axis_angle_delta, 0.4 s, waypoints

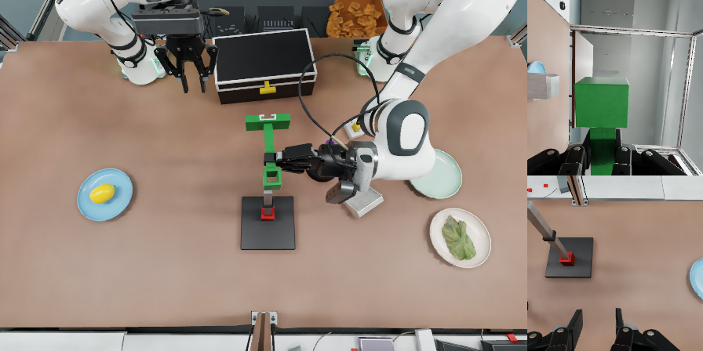R 418 -152 433, 49 0 -87, 1 -100 0, 39. L 594 25 403, -2 -100 3, 4 3 100, 25. Camera 820 19 943, -33 -1 -94, 0 100 -1

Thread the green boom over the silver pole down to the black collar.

right rotation: -0.49 0.55 0.68 0.1; gripper: 3.9
left position: 1.2 -0.5 -1.2; rotation: 0.58 -0.82 -0.01 2.9; gripper: 0.0
